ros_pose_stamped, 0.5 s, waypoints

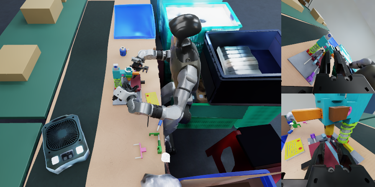R 276 -69 91, 46 85 -25, 88 -48 0, 27. L 311 101 222, 30 -95 -8, -63 -26 73, 8. Camera 260 737 948, -3 -61 -79, -100 5 0
right_pose: {position: {x: 0.2758, y: -0.0691, z: 0.0909}, orientation: {x: -0.679, y: -0.403, z: -0.527, w: 0.315}}
right_gripper: {position: 0.0265}
left_pose: {position: {x: 0.3114, y: 0.1007, z: 0.2222}, orientation: {x: 0.717, y: -0.160, z: 0.339, w: 0.588}}
left_gripper: {position: 0.0082}

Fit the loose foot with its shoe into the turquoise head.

right_pose: {position: {x: 0.2759, y: -0.0690, z: 0.0909}, orientation: {x: -0.679, y: -0.403, z: -0.527, w: 0.315}}
right_gripper: {position: 0.0278}
left_pose: {position: {x: 0.3047, y: 0.1526, z: 0.2143}, orientation: {x: 0.758, y: -0.201, z: 0.388, w: 0.484}}
left_gripper: {position: 0.0040}
